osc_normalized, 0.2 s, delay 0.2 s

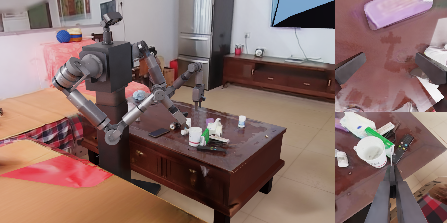R 507 -27 152, 48 36 -80, 61 -79 1, 0. L 454 423 117, 1 -1 -100, -2 -100 1, 80. Camera 991 -1675 873, -32 88 -34, 94 34 0

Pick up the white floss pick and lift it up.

[-0.304, 0.051, 0.015, -0.002, 0.005, 0.108, 1.00, 0.000, 0.000, 0.000, 0.000, 0.000, 0.000, -1.00]
